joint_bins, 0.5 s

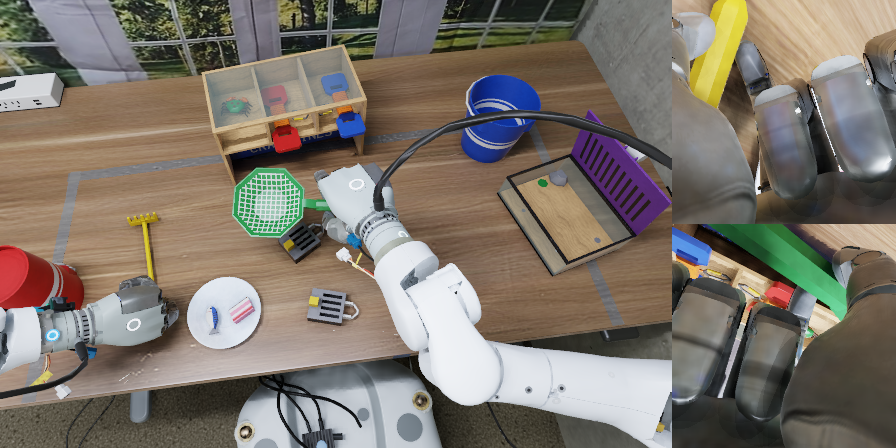R joints -35 -46 -63 -136 -71 -56 35, 506 -32 171, 38 6 -92, -92 9 -37, 15, tips -53 -149 231, -51 -173 232, -23 -143 136, -2 -144 133, 17 -150 125. L joints 62 67 13 -103 128 -35 45, 442 300 12, 71 11 -70, 16 -99 1, 14, tips -74 152 216, -76 176 219, -45 148 126, -24 151 123, -4 157 116. Camera 158 3 772, 46 -6 -89, -15 -99 -1

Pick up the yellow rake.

138 160 123 153 119 106 159 0 128 128 128 128 128 128 128 128 128 128 128 128 128 128 128 127 136 114 107 109 107 117 0 128 128 128 128 128 128 128 128 128 128 128 128 128 128 128
